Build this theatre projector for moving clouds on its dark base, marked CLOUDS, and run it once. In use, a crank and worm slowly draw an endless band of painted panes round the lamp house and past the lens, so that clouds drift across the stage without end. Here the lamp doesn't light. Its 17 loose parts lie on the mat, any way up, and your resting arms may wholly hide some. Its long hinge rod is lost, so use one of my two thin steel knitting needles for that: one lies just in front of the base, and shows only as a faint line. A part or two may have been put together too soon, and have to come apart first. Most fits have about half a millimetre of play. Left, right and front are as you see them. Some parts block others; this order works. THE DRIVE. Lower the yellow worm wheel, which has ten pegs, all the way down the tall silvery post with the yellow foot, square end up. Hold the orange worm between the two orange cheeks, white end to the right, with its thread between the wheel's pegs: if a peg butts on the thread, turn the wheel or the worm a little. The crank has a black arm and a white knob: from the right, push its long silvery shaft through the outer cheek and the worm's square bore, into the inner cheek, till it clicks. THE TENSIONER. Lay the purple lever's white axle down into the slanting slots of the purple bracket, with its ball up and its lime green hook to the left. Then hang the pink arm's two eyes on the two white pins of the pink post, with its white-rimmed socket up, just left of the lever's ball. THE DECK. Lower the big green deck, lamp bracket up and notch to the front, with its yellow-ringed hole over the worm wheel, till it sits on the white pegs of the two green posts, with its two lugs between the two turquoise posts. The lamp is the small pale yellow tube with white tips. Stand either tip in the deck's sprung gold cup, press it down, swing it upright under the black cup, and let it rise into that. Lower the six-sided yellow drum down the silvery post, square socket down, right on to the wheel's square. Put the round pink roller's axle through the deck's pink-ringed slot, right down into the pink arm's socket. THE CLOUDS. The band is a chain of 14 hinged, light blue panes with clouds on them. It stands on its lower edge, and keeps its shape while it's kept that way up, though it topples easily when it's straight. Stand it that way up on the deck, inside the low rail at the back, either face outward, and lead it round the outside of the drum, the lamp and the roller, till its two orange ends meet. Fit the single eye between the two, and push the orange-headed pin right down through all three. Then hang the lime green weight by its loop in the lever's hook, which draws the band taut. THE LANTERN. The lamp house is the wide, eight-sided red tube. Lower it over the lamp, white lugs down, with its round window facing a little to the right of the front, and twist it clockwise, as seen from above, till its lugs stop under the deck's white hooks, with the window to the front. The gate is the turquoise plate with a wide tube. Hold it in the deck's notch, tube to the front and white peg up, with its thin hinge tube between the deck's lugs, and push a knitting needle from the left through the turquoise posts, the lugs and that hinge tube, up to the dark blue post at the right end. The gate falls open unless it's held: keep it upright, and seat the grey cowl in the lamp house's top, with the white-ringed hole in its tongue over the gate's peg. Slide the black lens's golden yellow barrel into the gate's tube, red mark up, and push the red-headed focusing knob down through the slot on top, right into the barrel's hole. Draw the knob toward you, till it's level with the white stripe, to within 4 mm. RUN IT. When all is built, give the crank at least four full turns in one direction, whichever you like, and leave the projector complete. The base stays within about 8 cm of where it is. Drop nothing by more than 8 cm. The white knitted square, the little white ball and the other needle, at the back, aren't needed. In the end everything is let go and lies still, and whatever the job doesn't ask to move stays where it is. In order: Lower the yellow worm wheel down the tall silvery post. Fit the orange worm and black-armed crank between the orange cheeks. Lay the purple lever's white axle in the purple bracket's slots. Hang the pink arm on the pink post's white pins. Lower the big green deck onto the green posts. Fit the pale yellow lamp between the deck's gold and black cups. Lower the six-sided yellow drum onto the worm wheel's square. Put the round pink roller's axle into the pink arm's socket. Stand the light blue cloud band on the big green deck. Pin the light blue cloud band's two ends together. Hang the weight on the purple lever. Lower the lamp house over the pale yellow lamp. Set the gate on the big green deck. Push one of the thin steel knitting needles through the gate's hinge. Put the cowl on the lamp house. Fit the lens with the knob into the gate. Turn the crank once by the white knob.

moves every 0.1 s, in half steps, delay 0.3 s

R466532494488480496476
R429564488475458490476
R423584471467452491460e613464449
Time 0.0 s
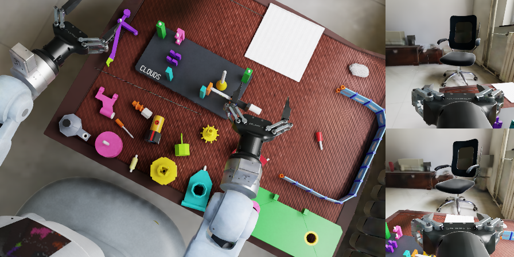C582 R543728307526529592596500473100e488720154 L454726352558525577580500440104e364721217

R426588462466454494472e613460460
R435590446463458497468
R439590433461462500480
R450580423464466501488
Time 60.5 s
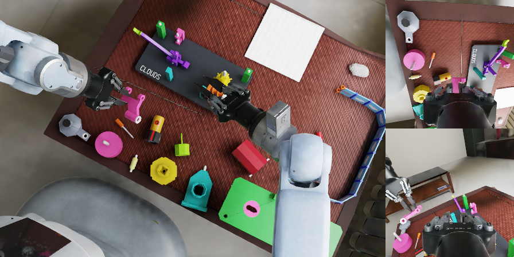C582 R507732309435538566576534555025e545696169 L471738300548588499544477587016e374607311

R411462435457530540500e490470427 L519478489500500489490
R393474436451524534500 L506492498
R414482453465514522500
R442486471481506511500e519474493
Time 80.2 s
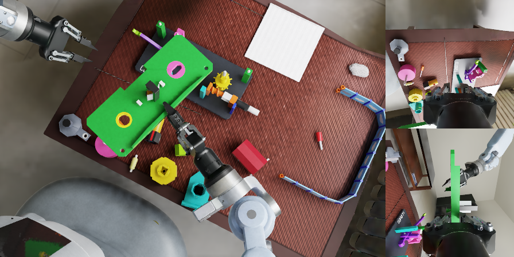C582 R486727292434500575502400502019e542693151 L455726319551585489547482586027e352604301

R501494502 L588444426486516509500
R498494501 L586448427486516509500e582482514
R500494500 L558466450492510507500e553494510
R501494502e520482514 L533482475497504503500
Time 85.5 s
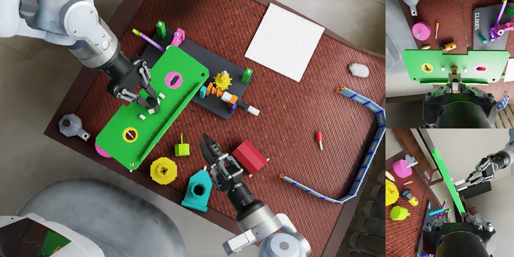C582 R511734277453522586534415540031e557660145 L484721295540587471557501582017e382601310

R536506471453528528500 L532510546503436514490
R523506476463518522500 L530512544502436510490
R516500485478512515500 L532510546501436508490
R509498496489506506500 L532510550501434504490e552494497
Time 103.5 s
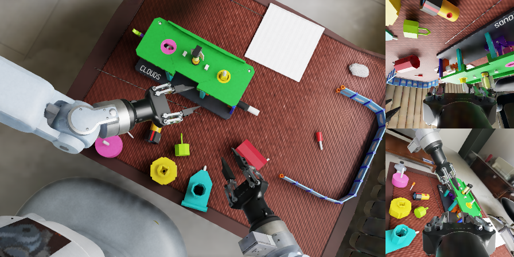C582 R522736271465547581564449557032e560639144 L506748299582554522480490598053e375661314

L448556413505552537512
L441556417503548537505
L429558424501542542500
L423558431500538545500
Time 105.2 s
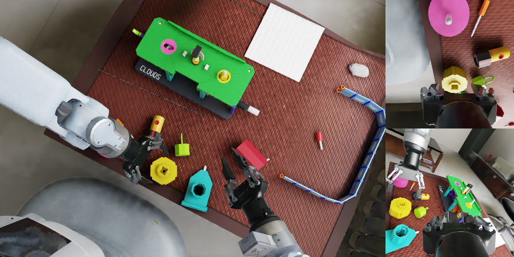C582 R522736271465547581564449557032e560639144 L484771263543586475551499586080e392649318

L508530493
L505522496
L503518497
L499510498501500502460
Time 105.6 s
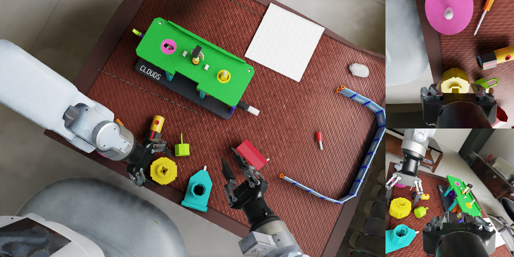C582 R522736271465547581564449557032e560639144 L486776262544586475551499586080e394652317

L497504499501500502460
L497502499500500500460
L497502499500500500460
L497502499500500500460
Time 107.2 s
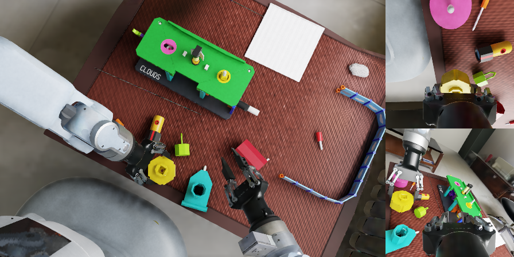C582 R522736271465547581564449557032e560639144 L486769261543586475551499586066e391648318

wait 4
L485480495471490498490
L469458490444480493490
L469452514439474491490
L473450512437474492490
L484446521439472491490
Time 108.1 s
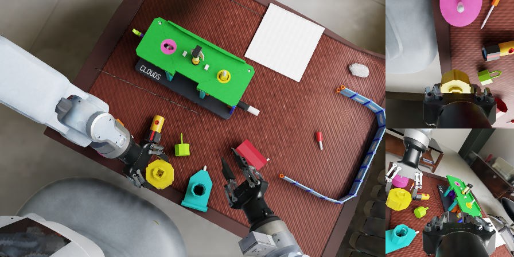C582 R522736271465547581564449557032e560639144 L482762259549575456544522587066e382649317

L490444530440472488490
L495442538439470486490
L498446546441466486490
R467492527496494523523 L501448555445464484490
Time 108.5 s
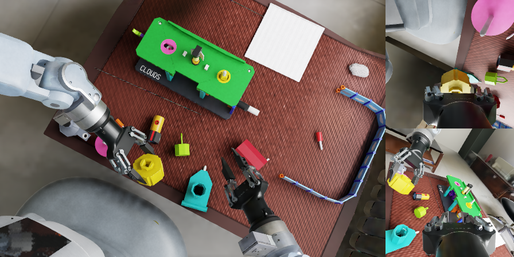C582 R522736271465547581564449557032e560640144 L479748261565544438532559575066e365653313

R438486556491488544523 L504450561445464484490
R429482574497486555529 L507454570448460481490
R429490574499486560517 L508458574450456480490e466556466
R432492558502484563518 L506468573452454482490
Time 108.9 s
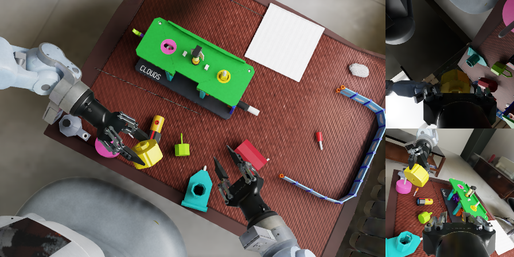C582 R514735275453544577569464563051e559650145 L480736271581513443524581554066e357660309

R437486547505484564511 L508470574456450480490
R441488537507482564512 L505478560466456483490
R439486531511482564508 L504482545475462484490
R448488522513484557505e427614566 L504490522486478492490
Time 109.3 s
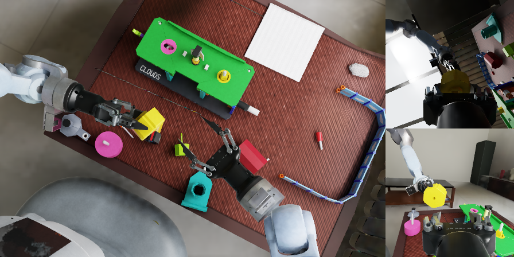C582 R495729288427509567568501574075e551682156 L483726290596483480523593530066e351671302

R454488513515486552500e419602563 L500500496495496498490
R483496511509496529500 L500500496
R500512506500500506500
R509504501
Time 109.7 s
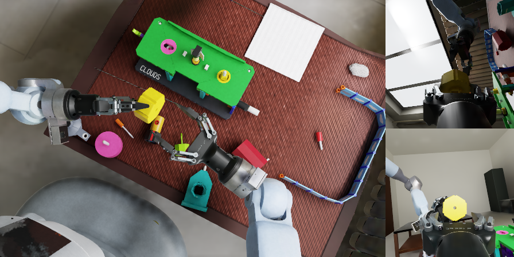C582 R484724291422472557554517582081e542699166 L484724294597476495524594525066e349675299

hold
hold
hold
hold
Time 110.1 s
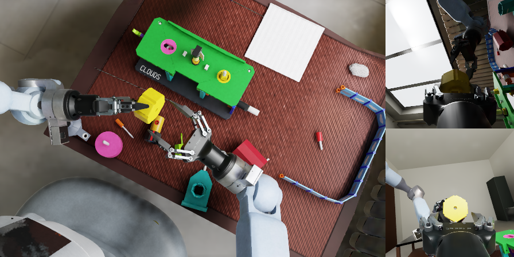C582 R484726291423470557554518582081e538704170 L484724294597476495524594525066e349675299

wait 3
R490494508
R482490515
R478488515
R482494509
R486496508
R486498508
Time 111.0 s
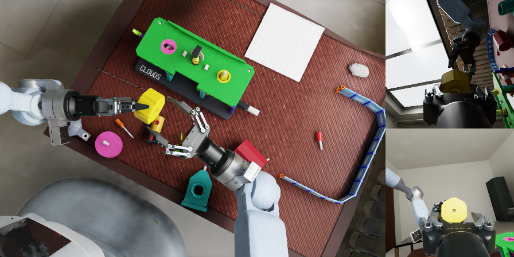C582 R482724294424470557554518582081e537705171 L484724294597476495524594525066e349676299

R486496508
R489498504e487510500
R489498504e487510500
R489498504
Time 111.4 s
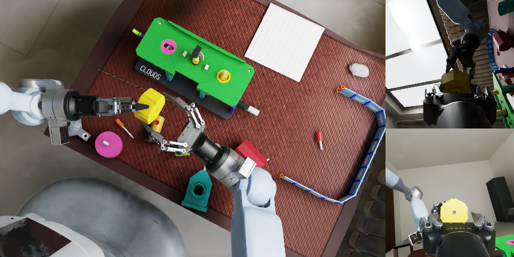C582 R480723296424470557554518582081e537706172 L484724294597476495524594525066e349676299

R493500503498498501460
R496500500498498501460
R497500499500500500460
R498502501500500500460
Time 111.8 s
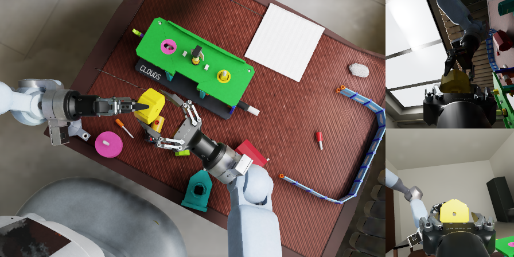C582 R478723297423470556554518583068e535707172 L484724294597476495525594525066e349676299

R500502500500500500460
R499502498500500500460
hold
hold
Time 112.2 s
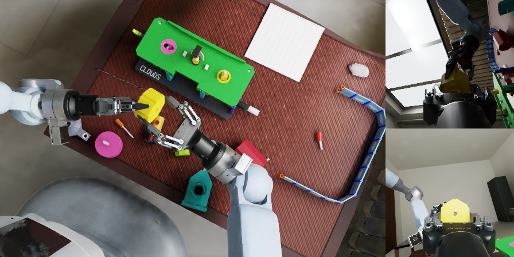C582 R478722297423470556553518583066e535707172 L484724294597476495525594525066e349676299

hold
hold
L500500500500500500514
L500500500500500500512
L500500500500500500510
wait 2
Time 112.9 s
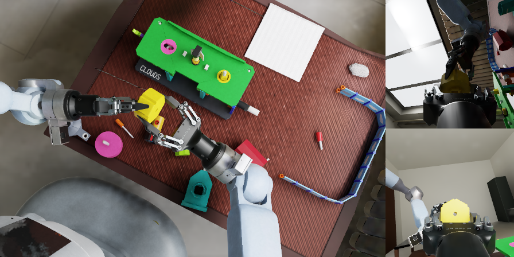C582 R478723296423470556553518583066e535707172 L484724294597476495525594525075e349676299

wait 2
L473506502
L446512503
R529510519486500473490 L442520505
R559522538471502447490 L452520503
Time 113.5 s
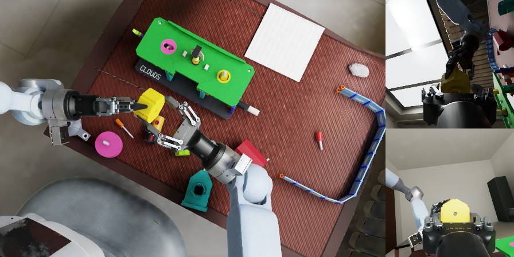C582 R478723296423470556553518583066e538704172 L481724294597475494526593525077e347675299

R587512551472502436490 L473504502
R569504542473496440490 L491506504
R563508543471496440490
R568510545471496440490e539450554
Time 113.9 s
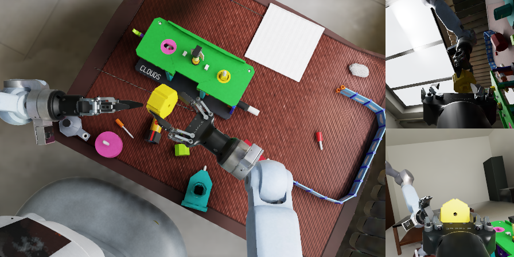C582 R488729302420506559559515579066e546696173 L473727294597476495525594525078e344674297

R569506547471494440490e531458576
R569506547471492440490
R567506547469490441490
R571510548467492442490
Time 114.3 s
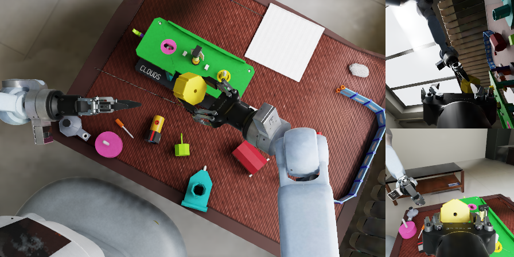C582 R505735311435560547562506579066e557682187 L473727295597476495525594525078e344674297

R564510544472492449490
R555510537475492456490
R531506520485496476490
R511496511495500493490
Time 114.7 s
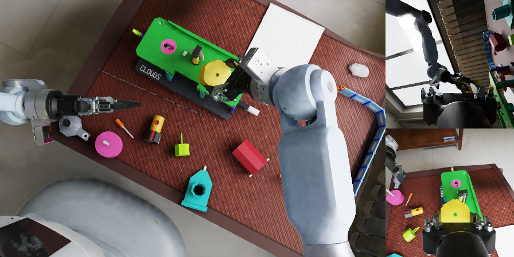C582 R517738318459587528558500582066e559674204 L473727295597476495525594525078e344674297

R508500499
hold
R501496504
hold
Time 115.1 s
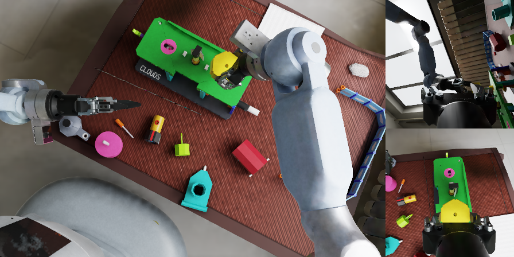C582 R520739321468592521557500582066e558668214 L473727295597476495525594525078e344673297

hold
hold
hold
R501500497495500491490
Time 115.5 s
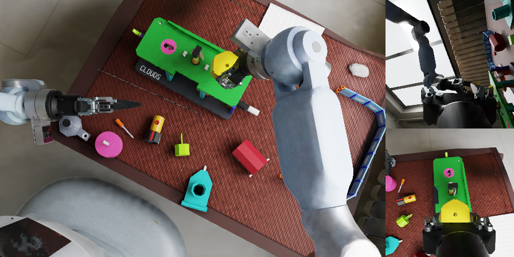C582 R521739321470593520557500582066e559665216 L473727295597476495525594525078e344673297

R503502497489500483490
R496506501494498489490
R505512502e505470509
R505522496
R506520498
R502512499
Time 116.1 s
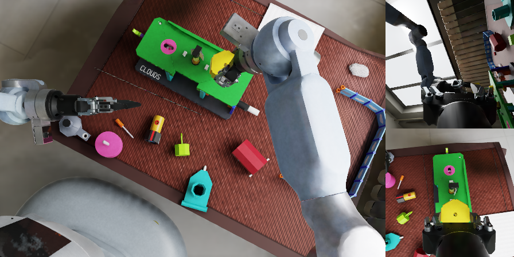C582 R520741321475595517556500583066e559661219 L473727295597476495525594525078e344673297

R499514498
R497514499
R497516499e501494502
R499516498e501490504
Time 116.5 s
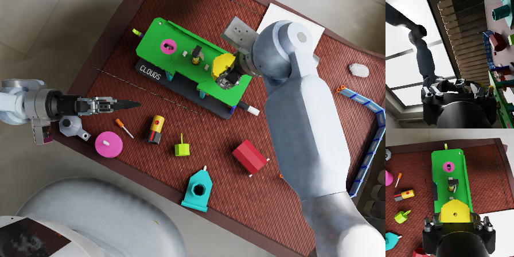C582 R521743321476596517556500583066e559661219 L473727295597476495525594525078e344673297

R503512501
R501506502
hold
hold
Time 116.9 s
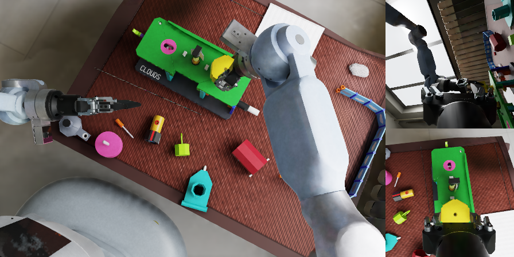C582 R521746321476596517556500583066e559660220 L473727295597476495525594525078e344673297

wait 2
R500502500499500496490
R500510500
R500512500
R500514500
R500516500
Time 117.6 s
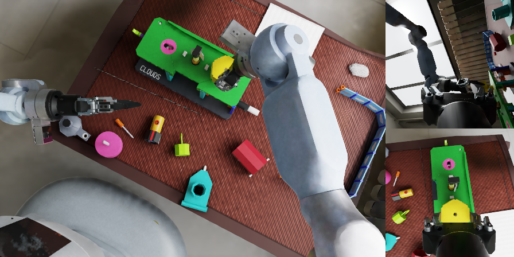C582 R521747321477596516556500583066e558661220 L473727295597476495525594525078e344673297

R500516500e501490504
R500516500e502488506
R502508499
R502506499
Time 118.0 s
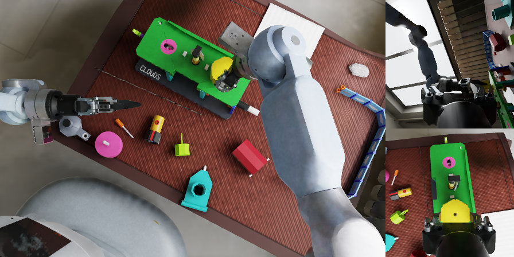C582 R521750321477596516557500582066e558661220 L473727295597476495525594525078e344673297

R500506500
R500506500
R500506500
R500506500
R500506500
R500506500
R500506500
R500506500
R500506500
R500506500
R500506500
R500506500
R500506500499500498516 L488524490514522514500
R500506500499500498516 L473548480528546528500
R505478496500500500513 L467554497540548532500
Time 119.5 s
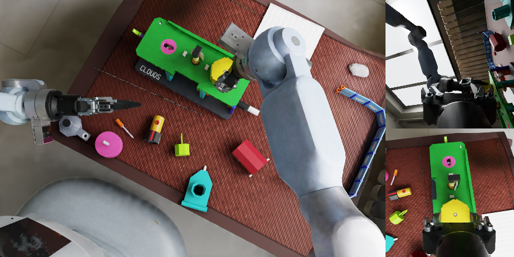C582 R521751321476596516557500582066e558660221 L473727295597476495525594525078e344672298

R514448491 L473552495543546529500
R514448497 L473550491546542525506
R503468501e508468499 L475548490549542522506
R499490496e505474502 L476544488552540519506
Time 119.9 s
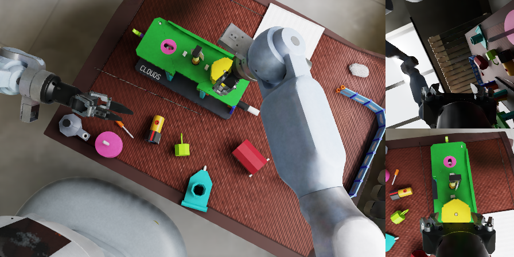C582 R522746320477596516557500582080e559657220 L465740288589507454516588544079e347663303

R506496498 L479544489556538518500e507462512
L477542483556536513500e498464507
L478536482557534509500
L477538479559532508500
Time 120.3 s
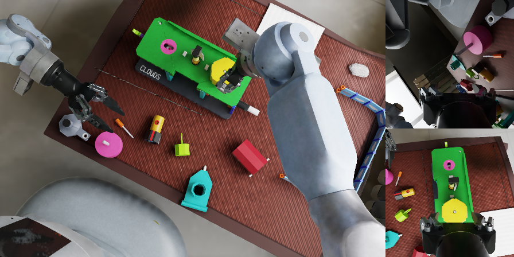C582 R522743320476596516557500582080e560653220 L459751286571538441519571568085e349655307

Re501480504 L478540474559532508500
Re502476506 L476540471558532506500
R504500500 L475540469559530503500
L475536467552526502500
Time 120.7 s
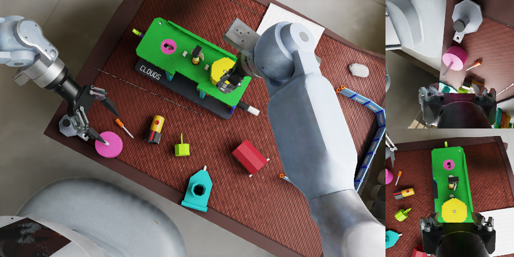C582 R522743319476596516557500582080e561652220 L453763285551572453536532588085e348648308

L478532463544522503500
L489516476522512500500
Re501484504 L500500478e495508498
Re501484504 L502498495
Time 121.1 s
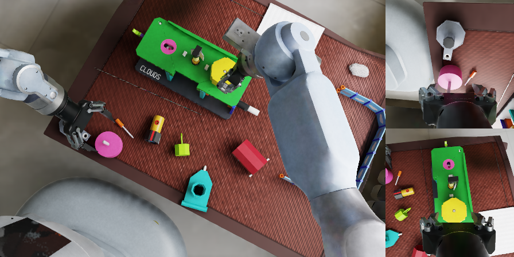C582 R523743319477596516557500582080e561650220 L448771283544587475549501587085e347646307

hold
hold
hold
hold
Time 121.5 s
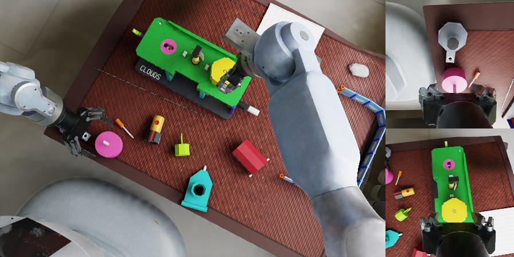C582 R523743320477596516556500583080e561649221 L448771280543587475551500586085e347646307

hold
hold
hold
hold
L507518495
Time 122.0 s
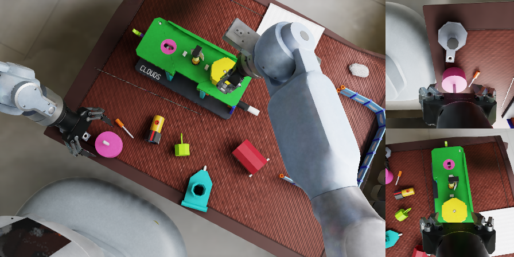C582 R523743320477596516557500582080e561649221 L448771280543586475551500586085e348647307

L512536491
L512538491
L509530495
L508520499
L506514500
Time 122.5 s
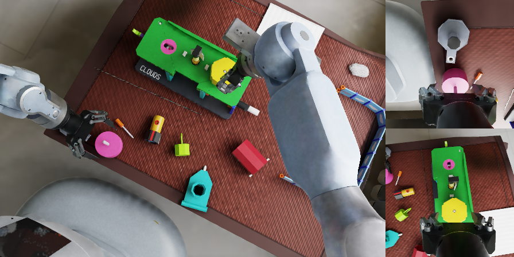C582 R523743320477596516557500582080e561649221 L449776278543586474551500586085e350649308

L504508500501500502460
L503502501501500502460
L503500503500500500460
L501500502500498500460
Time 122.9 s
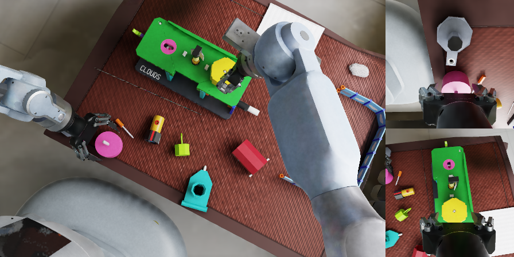C582 R523743320477596516557500582080e561649221 L450779278542587474551500586070e352652309

L501500504500500500460
L503500501500500500460
L503480501
L501460502
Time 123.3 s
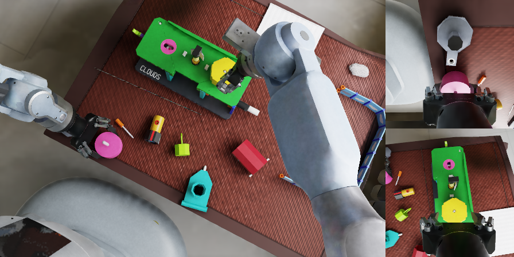C582 R523743320477596516557500582080e561649221 L450779278542587474551501586066e352651309

L503448501
L503448501
L502468499
L503488501
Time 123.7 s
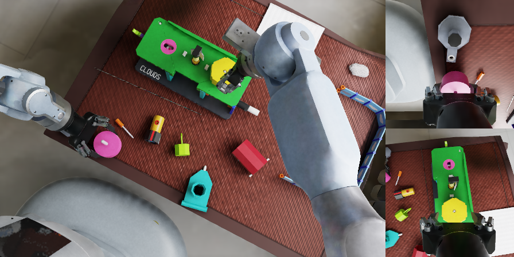C582 R523743320477596516557500582080e561649221 L450773278542587475551501586066e351649309

hold
hold
hold
R477470485502492529500 L517474506473486497490
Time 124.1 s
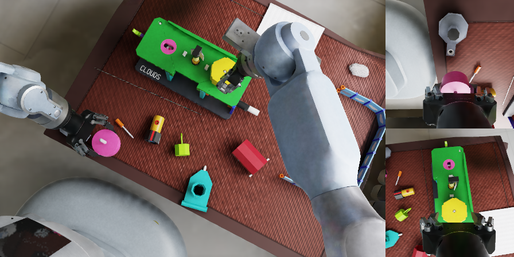C582 R520742319472595516555502584080e562650218 L451768277543585471549505587066e349647308

R454442468505486558500 L538448516447472496490
R465452464508492566500 L548444542443468496490
R460472462509494565500 L546448538442468494490
R454488457512498566500 L542454533441468492490
R455490459515504567500 L539456530441468492490
R453496456518510564500 L537458529443468491490
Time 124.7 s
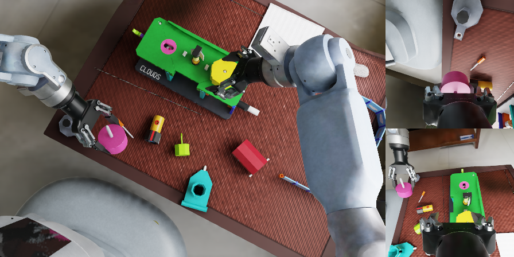C582 R510731312430569518542519589080e563657209 L460755280555564447531543585066e350649308

R451496454519514563500 L535458525443468490490
R446496452521520561500 L534462523442466488490
R443500451522526558500 L533464520442466488490
R442500447522534554500 L532464518444466487490
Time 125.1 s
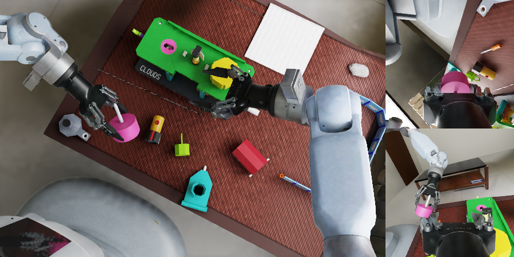C582 R501727305410530530538524589080e562669199 L468745284571537440519572567066e351655308

R437502447523540549500 L532462516445464484490
R441500450520538542500e453572415 L531462514444462482490e482558470
R442500453517534534500e443570423 L531462510446462482490e481558467
R469496475509520518500 L531458510448458481490
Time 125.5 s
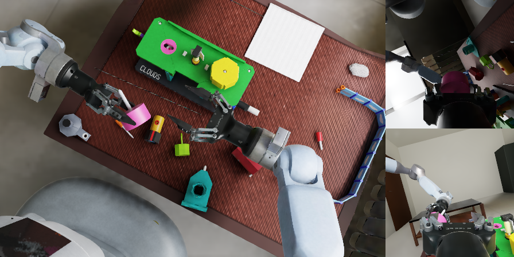C582 R489726296419483557553525581080e556685182 L477734290590501456514594531066e350666304

R487500488500504506500 L531458508450456480490
R506494504 L520474497467474487490
Re483518483 L510488488485490493490
Re482518481 L505492502495496498490
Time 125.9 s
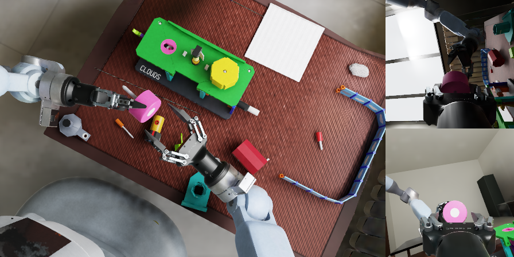C582 R483726291429471565559527576080e549693172 L483726293597478488522597502066e348675299

hold
hold
hold
hold
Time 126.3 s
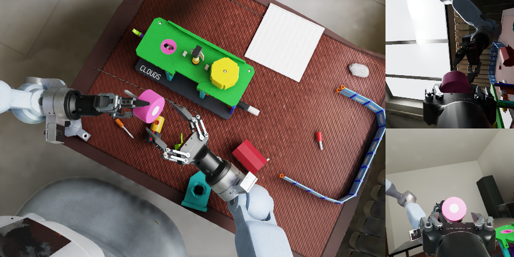C582 R483726291430471565559527576080e548694171 L484724293597476492524597498066e347678297

hold
hold
hold
hold
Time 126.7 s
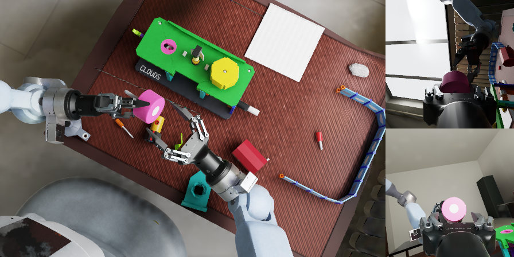C582 R484726291429471565559527576080e548694171 L484724293597476492524597498066e347678297

hold
R490496508
R482492515
R478488517
R485490512e484516491
